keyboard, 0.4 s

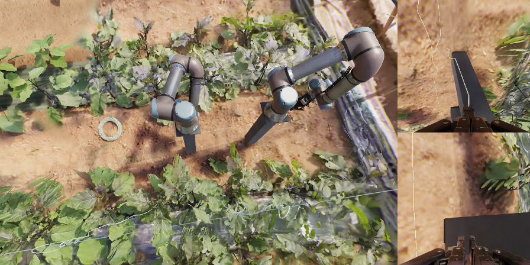R -95 1796 587, 25 81 -54, 7 -57 -82, 9. L 742 1517 674, -58 76 -29, 22 -20 -96, 1. Camera 2102, 0 95 30, 100 0 0

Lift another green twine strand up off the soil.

R> x1 L> d12 r19 s1 i1 e1 j2 x1
